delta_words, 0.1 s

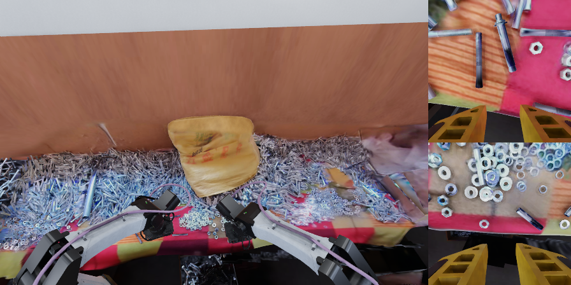R 92 798 283, -3 98 19, 98 -1 20, 26. L -197 820 300, -5 99 15, 95 0 31, 30. Camera 1189, 1 73 69, 100 -1 0

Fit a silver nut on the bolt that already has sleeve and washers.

R left 35 down 3 away 6 tipnear 4 cw 3 tipleft 2 close 4 L right 1 up 14 away 2 tipaway 0 open 1
